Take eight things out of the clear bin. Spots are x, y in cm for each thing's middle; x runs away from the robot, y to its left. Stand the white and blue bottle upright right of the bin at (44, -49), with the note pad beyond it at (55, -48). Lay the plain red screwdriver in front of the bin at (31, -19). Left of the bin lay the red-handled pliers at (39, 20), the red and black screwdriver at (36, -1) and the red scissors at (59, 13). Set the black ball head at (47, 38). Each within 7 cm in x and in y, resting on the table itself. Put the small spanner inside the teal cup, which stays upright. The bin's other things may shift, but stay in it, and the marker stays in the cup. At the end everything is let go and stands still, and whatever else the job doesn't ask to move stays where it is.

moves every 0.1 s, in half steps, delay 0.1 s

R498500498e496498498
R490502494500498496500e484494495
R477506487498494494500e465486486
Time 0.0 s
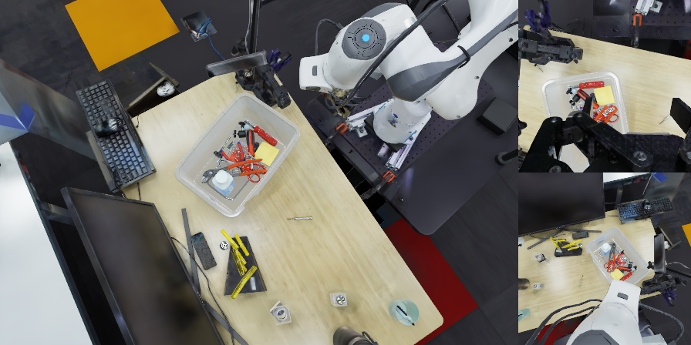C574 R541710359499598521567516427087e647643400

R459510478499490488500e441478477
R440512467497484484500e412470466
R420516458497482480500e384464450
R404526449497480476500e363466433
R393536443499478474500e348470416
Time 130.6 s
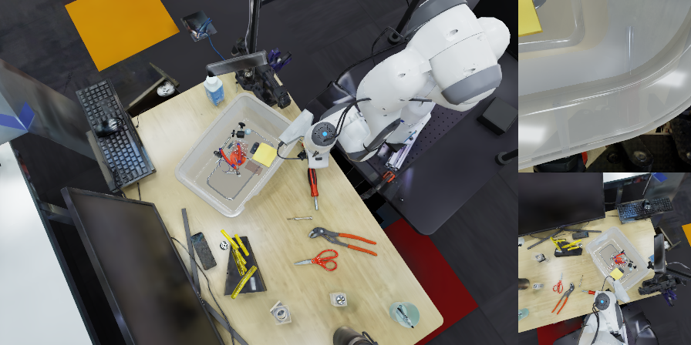C574 R546811364502597524569481570043e594646355

R482398459494494500500
R469376444490492502500
R455364434486490505500
R447358433484488507500
R437360437486486507540
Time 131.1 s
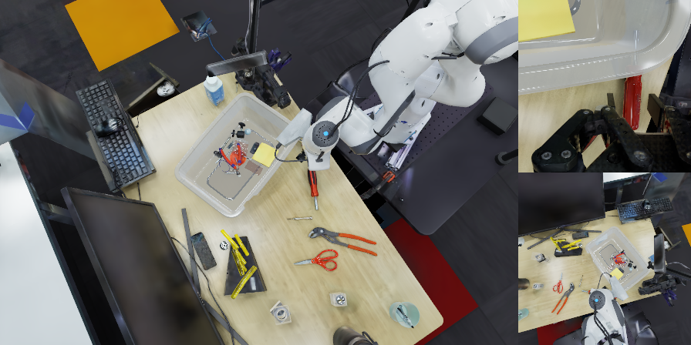C574 R541793354500598521565484574043e604639375

R431362443488486509540
R422378450492486510540
R418394458496484510533
R411428476500486508521
R405454487502488506509
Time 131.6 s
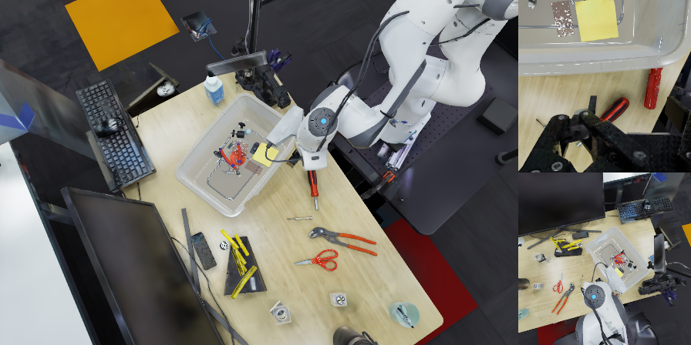C574 R529772344494599511562495579087e610638391

R406490503504492504500
R401518519508494502500
R402544529510496502500
R402558535512496505500
R406566541514496505500
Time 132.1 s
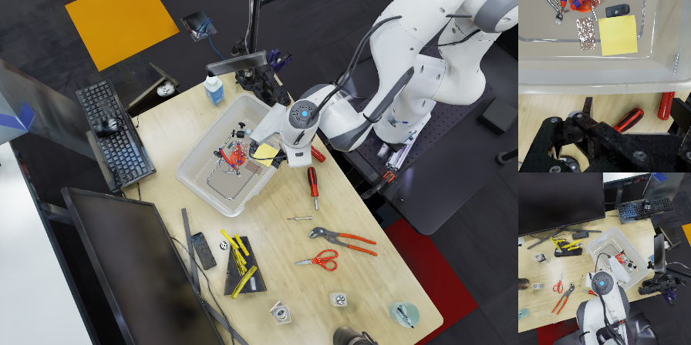C574 R519773344495600506561498580087e606639384

R410570544516494505500
R418570548514492507500
R425568550514490507500
R442556545510490504500
R458548540506490502500
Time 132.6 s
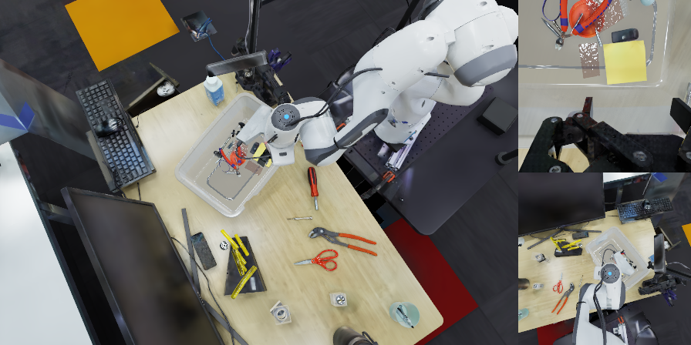C574 R508785350493599509560497580087e598643360

R466540534502488502500
R473534529500488502500
R475530525498490502500
R479526523498490502500
R481522517500492502500
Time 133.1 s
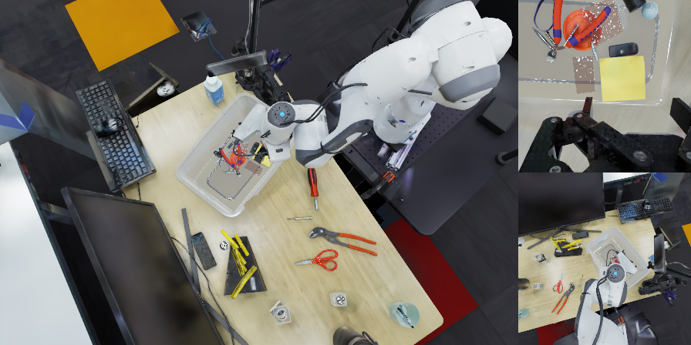C574 R505792355491599508557498582087e593646355

R487522517500492500500
R489522515500490500500
R491524518500490502500
R493526522500490502500
R495522520500492500500
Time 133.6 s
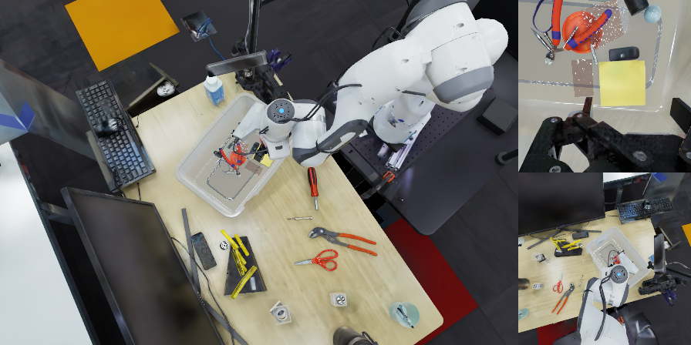C574 R504794356490599506554500584087e591647355

R495518516500492500500e480506509
R494514510500494500500e484506507
R492510508
R494508508502494500500
R494506508502494500500
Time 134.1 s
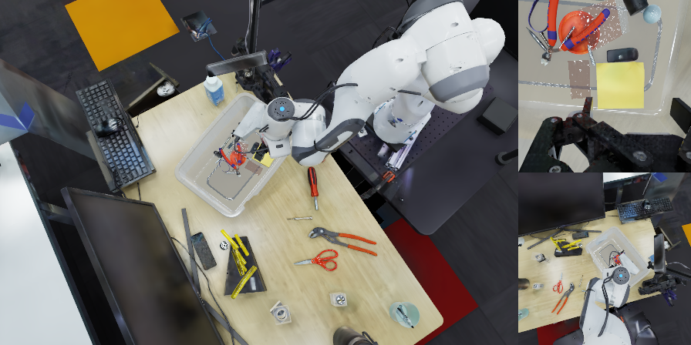C574 R504796358490599505554501584087e589648356

R494506508
R494506508
R496504506
R496502504
R496502500
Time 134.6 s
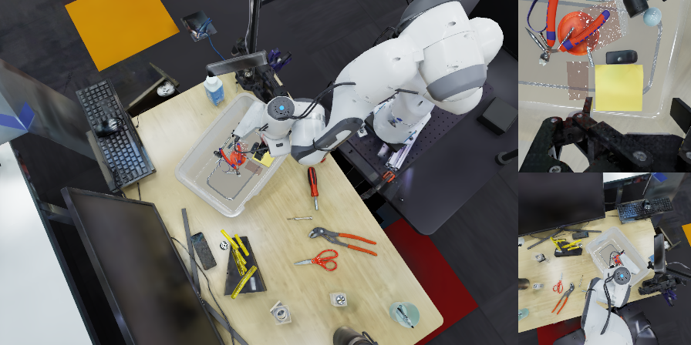C574 R504797359490599506551500586087e589648356

R496500498
R496500498
R496500500
hold
hold
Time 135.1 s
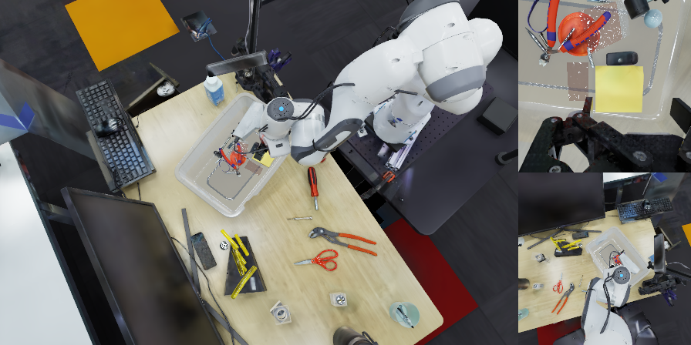C574 R504797359490599506551500586087e587649355

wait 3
R496516498
R492536496500498500500
R488558495
R484576495
R484584501e428548490
R484584503e426550502
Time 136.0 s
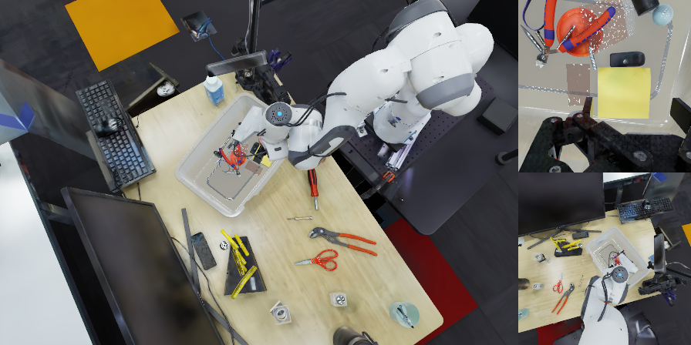C574 R503804358490599506551500586087e583652353

R486568505
R488552507
R490528504
R492510498
R496500496
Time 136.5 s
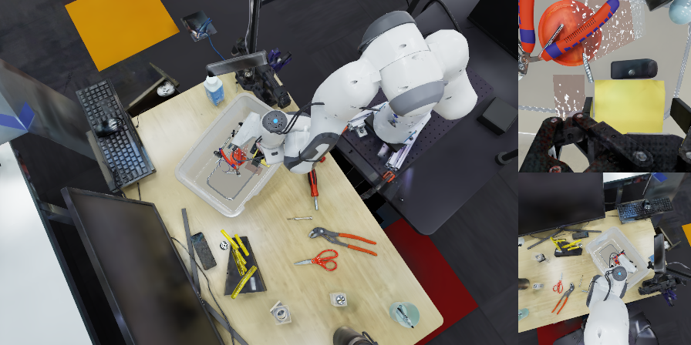C574 R501816359491599507551499586087e573659353

R496494496
R498494498
R500496498
R500496498
R502496500e499494512
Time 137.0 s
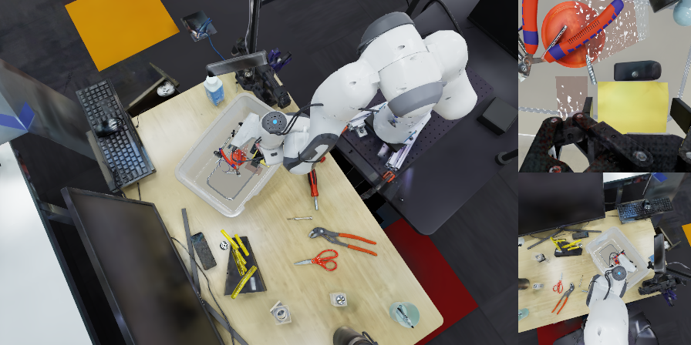C574 R501816358490599506550500586087e572660353

R502496500e499494512
R504496502
R504496502500500500460
R504494500500500500460
R506494496500500500460
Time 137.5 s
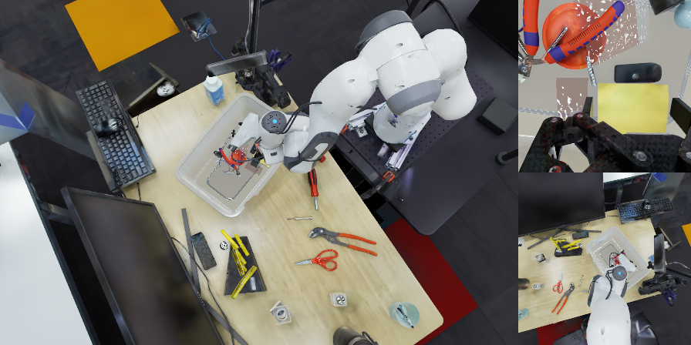C574 R500816359490599506550500587081e572660354

R510498500500502498460
R510502502500500498460
R506500500500500498460
hold
hold
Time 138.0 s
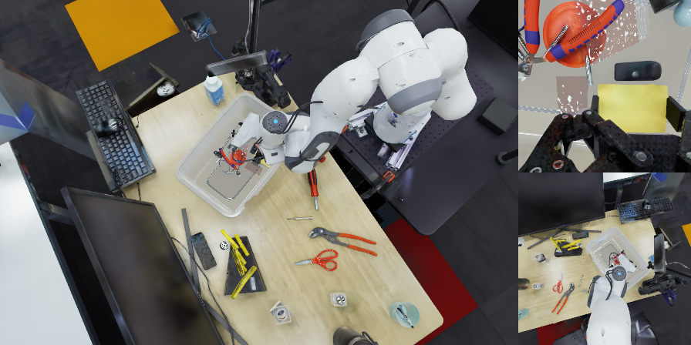C574 R501816358490599506550500587074e572659355

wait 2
R504484498
R504470498
R500444496
R498422492
R485398483
R475384471e571444526
R462378460e565452527
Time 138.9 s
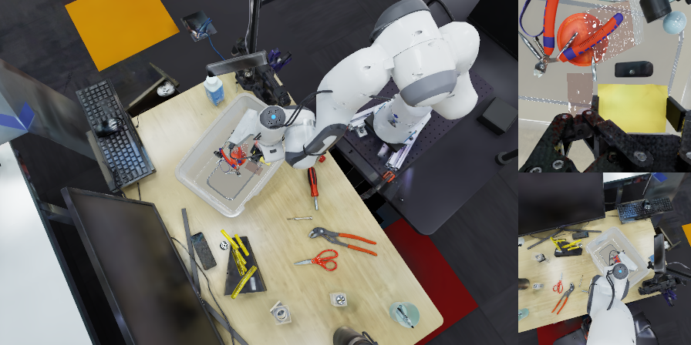C574 R499805357491599506550499587074e579653357

R448376453
R440384455
R434394455
R444424463
R453448470
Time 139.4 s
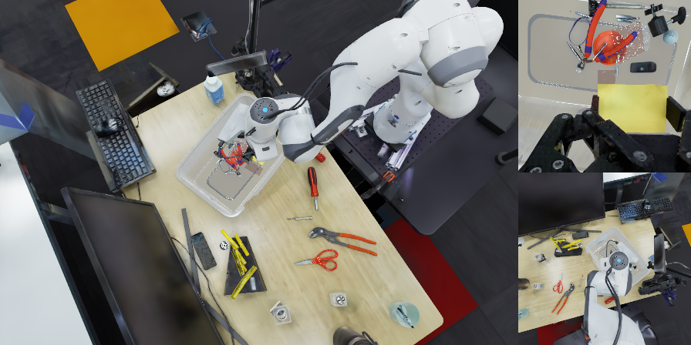C574 R493783350491599505550500587074e589646363

R467474480
R475490487
R480498491
R480500491
R480500491
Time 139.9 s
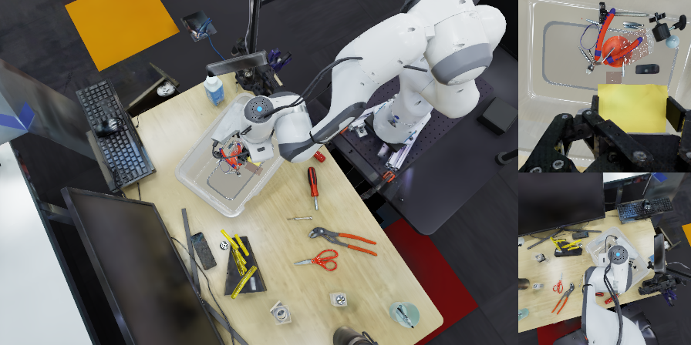C574 R490778348491599505550500587074e590645364

R480500491
R482500491
R484504495
R488508497
R492508500
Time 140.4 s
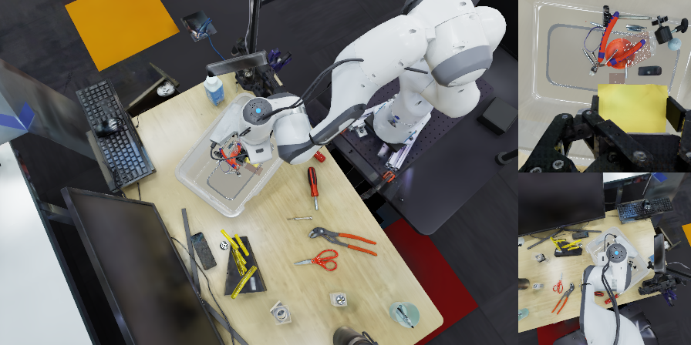C574 R489777347490599506550500587074e590645363

R496506502
hold
hold
R502496498
R504496498
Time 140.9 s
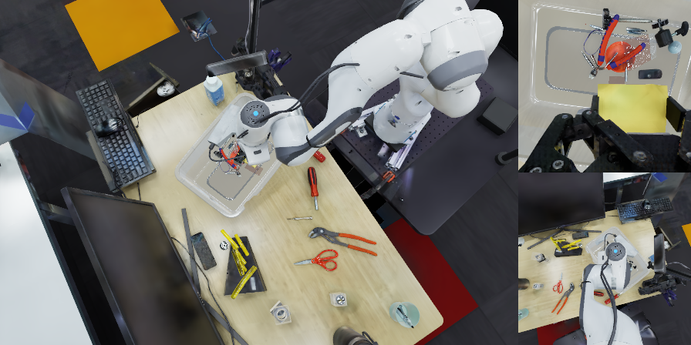C574 R487778347490599507550499587074e589646361

R504496498
R504496498
R504496498
R504496498
R504496498
R490492496498502502490
R476490495
R448482493498506502490
R426478494498508502490
R406478497498508502490
R394484501500508502490
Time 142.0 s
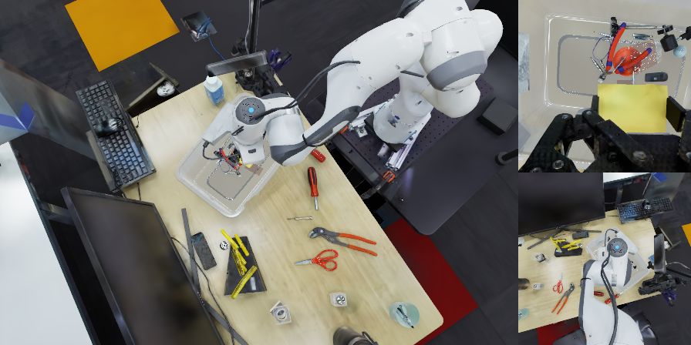C574 R482774345488599504553502585074e588647361

R390492501502508500490
R390496499502506500490
R388498494502506500490
R388498494502506500490
R388500494502506500490
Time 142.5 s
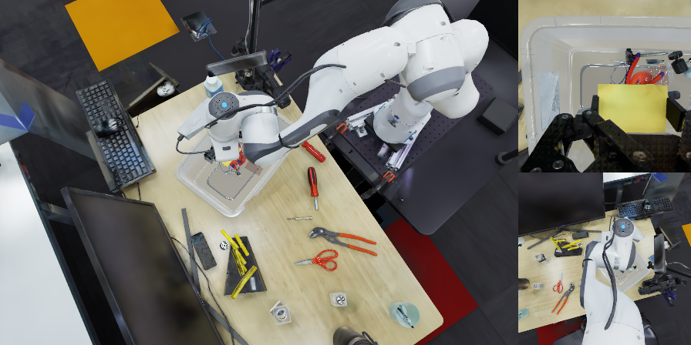C574 R465767345486599504558504581074e580652357

R386500494500508502490
R386502496500510502490
R384504498500512502490
R384508502502514502490
R382510504502516504490
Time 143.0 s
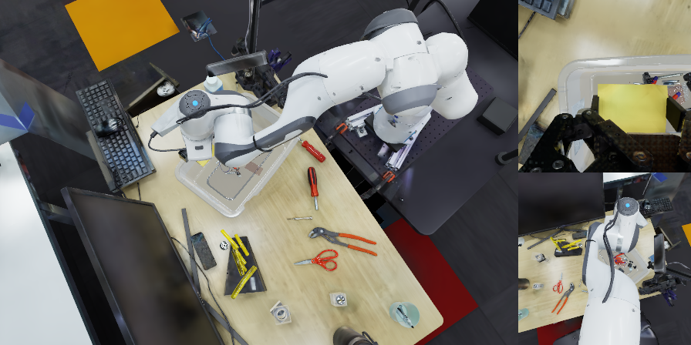C574 R447763344484599505563506578074e570661354

R381518508502518504490
R381522512502520506490
R383532520504522508490
R385540526505526510490
R398558539507530510490
